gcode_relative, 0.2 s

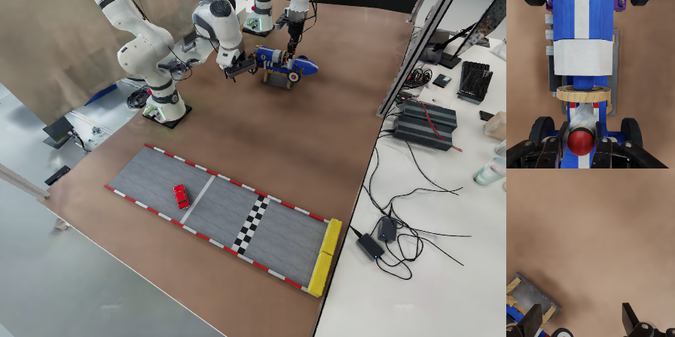R 339 -328 223, -2 34 -94, -69 -68 -24, 88. L 436 18 182, -2 -1 -100, -10 100 -1, 32. Camera 846 -1128 869, -28 48 -83, 87 49 -2

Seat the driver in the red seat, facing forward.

T2 G91 G1 X1.0 Y-1.0 Z3.1 A-0.2 B-0.3 C0.0 S0.0
